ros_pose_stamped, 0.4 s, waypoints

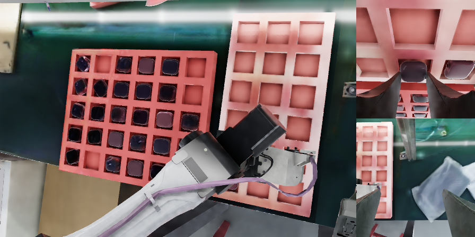R 269 -252 307, 82 -1 -57, -2 -100 -2, 87. L 271 3 40, 2 -1 -100, -100 -1 -2, 35. Camera 319 -169 723, 1 40 -92, 12 -91 -40
right_pose: {position: {x: 0.2691, y: -0.2518, z: 0.3068}, orientation: {x: -0.886, y: 0.012, z: -0.464, w: 0.002}}
right_gripper: {position: 0.0870}
left_pose: {position: {x: 0.2713, y: 0.0035, z: 0.0396}, orientation: {x: -0.710, y: 0.704, z: -0.013, w: 0.003}}
left_gripper: {position: 0.0348}

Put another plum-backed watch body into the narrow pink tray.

right_pose: {position: {x: 0.2691, y: -0.2518, z: 0.3070}, orientation: {x: -0.886, y: 0.012, z: -0.464, w: 0.002}}
left_pose: {position: {x: 0.2704, y: 0.0042, z: 0.0371}, orientation: {x: -0.710, y: 0.704, z: -0.008, w: 0.003}}
left_gripper: {position: 0.0260}
